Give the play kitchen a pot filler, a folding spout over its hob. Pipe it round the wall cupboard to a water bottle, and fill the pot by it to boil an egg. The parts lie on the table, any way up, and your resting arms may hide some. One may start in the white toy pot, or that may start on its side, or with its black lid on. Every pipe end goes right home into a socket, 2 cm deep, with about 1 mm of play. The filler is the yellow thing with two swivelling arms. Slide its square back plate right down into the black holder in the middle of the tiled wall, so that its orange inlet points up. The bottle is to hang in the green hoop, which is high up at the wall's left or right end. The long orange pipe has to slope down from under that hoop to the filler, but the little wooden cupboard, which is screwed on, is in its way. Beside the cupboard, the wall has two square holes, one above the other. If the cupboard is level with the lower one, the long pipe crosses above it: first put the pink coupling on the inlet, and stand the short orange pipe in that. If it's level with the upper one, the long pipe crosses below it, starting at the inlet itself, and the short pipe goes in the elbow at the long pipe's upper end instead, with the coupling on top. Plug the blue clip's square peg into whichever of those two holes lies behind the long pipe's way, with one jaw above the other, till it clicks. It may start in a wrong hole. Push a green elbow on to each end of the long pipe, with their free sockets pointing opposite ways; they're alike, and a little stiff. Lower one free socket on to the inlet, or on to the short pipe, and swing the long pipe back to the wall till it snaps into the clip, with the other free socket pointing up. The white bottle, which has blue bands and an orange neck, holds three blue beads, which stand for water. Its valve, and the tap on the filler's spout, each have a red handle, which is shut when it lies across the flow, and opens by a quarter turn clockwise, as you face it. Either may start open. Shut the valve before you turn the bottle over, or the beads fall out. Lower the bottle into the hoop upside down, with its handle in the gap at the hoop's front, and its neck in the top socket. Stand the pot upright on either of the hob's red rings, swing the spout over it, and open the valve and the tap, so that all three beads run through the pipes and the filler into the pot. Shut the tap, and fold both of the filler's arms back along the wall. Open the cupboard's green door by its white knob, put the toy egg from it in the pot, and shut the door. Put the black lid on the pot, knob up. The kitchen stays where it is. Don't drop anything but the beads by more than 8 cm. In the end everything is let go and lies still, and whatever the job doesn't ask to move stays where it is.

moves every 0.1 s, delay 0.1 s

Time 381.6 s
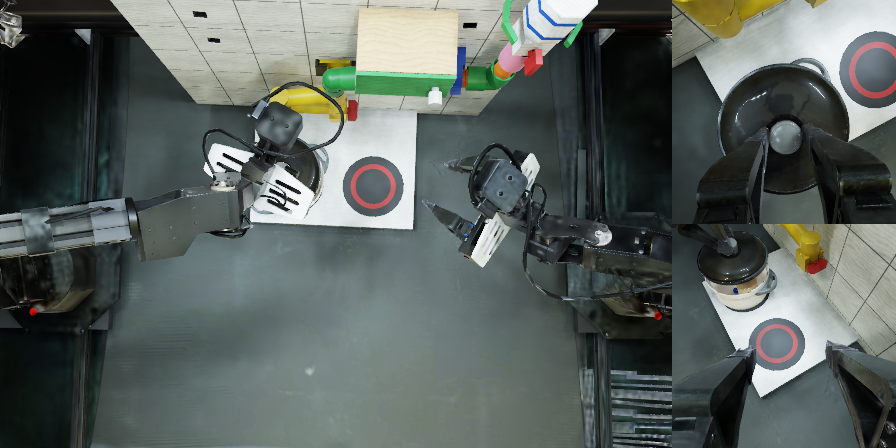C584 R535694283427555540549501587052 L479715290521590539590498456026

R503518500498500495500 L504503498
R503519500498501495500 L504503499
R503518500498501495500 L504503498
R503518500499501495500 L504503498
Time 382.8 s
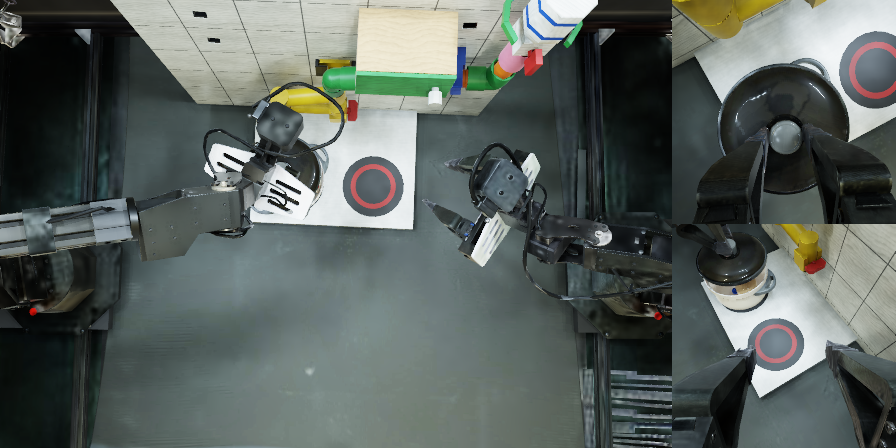C584 R535694283427556540549501587052 L479715290521590539590498456026

R502516500499500496500 L503501499
R502516500499500495500 L503502498
R503518500499501495500 L503501498
R503518500498501495500 L503501499
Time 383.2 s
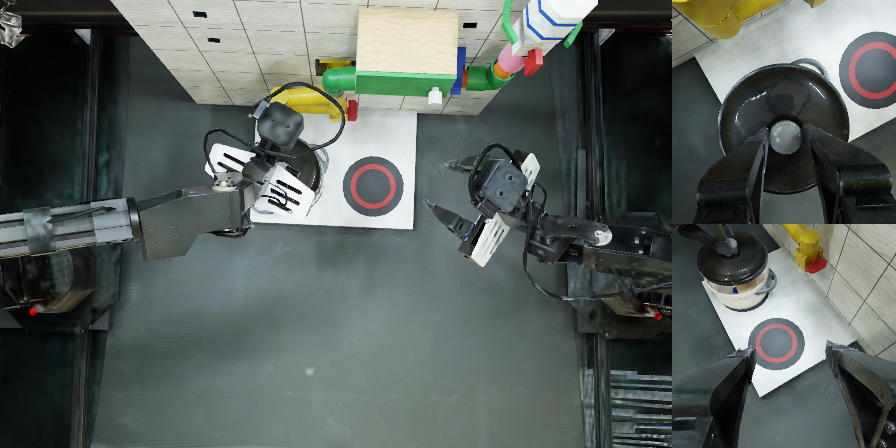C584 R535694283427555540549501587052 L479715290521590539590498456026

R503518500499501495500 L503500499
R503517499498500495500 L504501498
R503518499498500495500 L503501499
R503518500498501495500 L503503499
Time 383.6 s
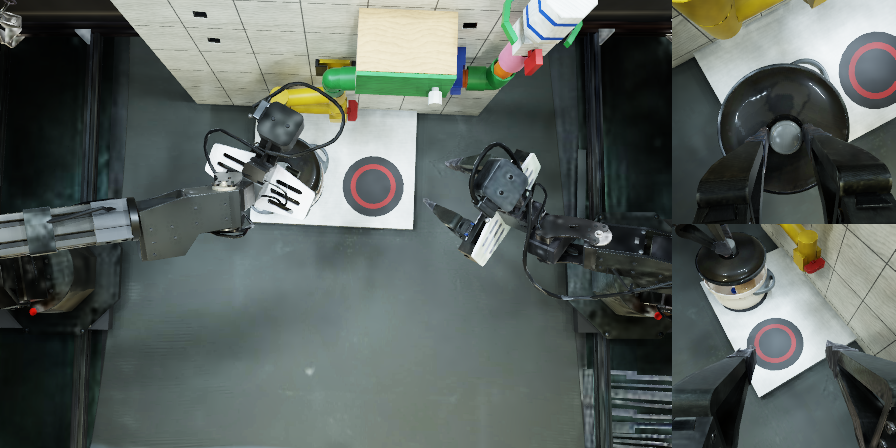C584 R535694283427555540549501587052 L479715290521590539590498456026

R502517500499501495500 L503505498500500500500
R502517500499500495500 L504506498
R502518499498500495500 L505508497499501500500
R502518499498500495500 L504508497
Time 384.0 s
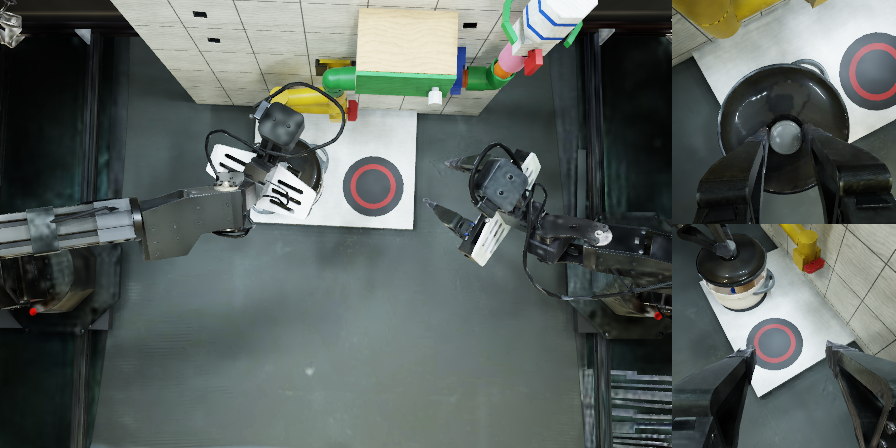C584 R535694283427555540549501587052 L480716290521590539590498457026

R502518500498501495500 L503509497
R502517499499500495500 L503510497500501502500
R502517500499500495500 L502509497
R503517500499501495500 L502508498
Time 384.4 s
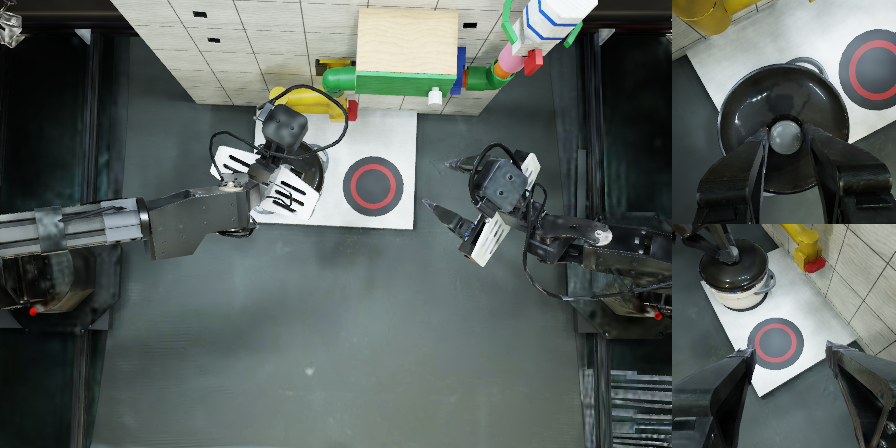C584 R535694283427555540549501587052 L480719290519590538590499457026

R502517500499501495500 L503507497
R502517500498501495500 L504508497499501501500
R502517498498500496500 L500500500500500500500
R502518499498500495500 L500500500
